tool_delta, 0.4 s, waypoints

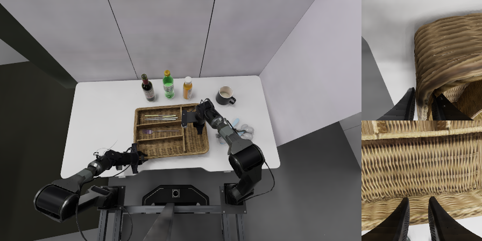R 88 892 311, -8 100 5, 0 -5 100, 19. L -182 944 142, 52 84 16, -9 -13 99, 17. Camera 1012, 1 94 35, 100 -1 0

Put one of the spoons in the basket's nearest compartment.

R331506479508504506501 L500500500500500500491
